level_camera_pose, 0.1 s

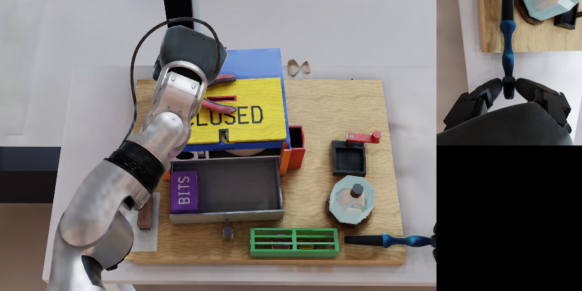R 324 839 257, -18 86 47, 2 -48 88, 18, tips -11 64 126, -11 90 123, -47 34 57. L -41 712 451, 3 100 4, 46 -5 89, 16, tips 23 65 119, 27 87 123, 51 33 44. Camera 892, -1 89 45, 100 1 0
R581710314482586547502452588018t500500500i500500500m500500500 L490678363503600504546495589016t500500500i500500500m500500500

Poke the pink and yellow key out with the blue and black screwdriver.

R581711314483586548503451587000 L490678363503600505546494589022
